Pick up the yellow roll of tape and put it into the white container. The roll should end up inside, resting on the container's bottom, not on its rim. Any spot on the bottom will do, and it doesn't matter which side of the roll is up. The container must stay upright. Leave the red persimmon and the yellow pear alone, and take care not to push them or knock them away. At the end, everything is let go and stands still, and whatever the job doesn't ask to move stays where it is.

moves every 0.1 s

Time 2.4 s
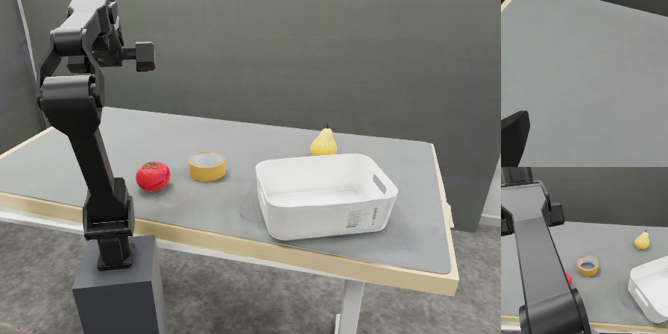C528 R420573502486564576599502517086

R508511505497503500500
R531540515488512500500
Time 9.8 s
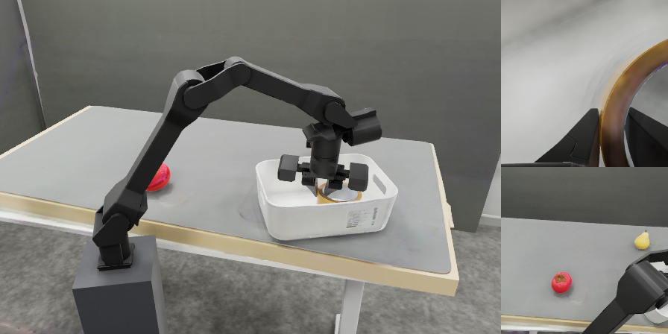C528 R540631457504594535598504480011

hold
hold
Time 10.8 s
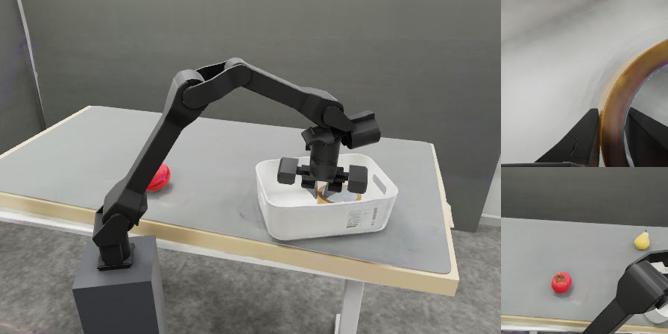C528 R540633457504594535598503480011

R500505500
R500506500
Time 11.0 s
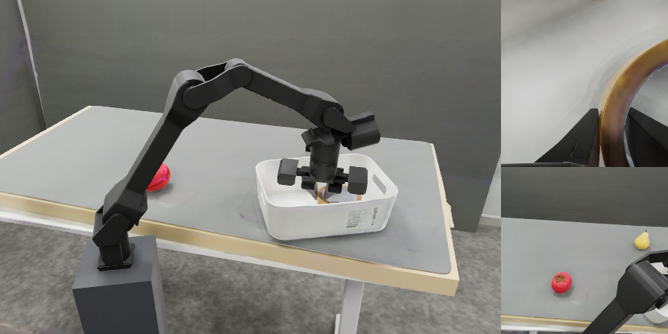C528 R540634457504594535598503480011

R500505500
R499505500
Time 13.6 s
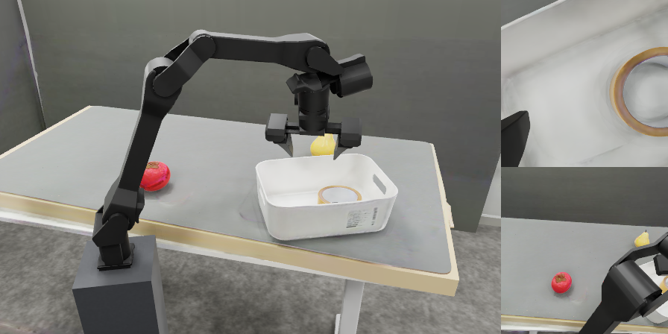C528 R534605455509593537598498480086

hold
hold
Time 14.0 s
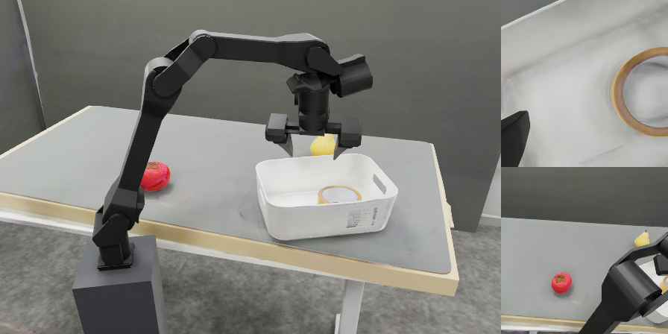C528 R534605455509593537598498480086

done
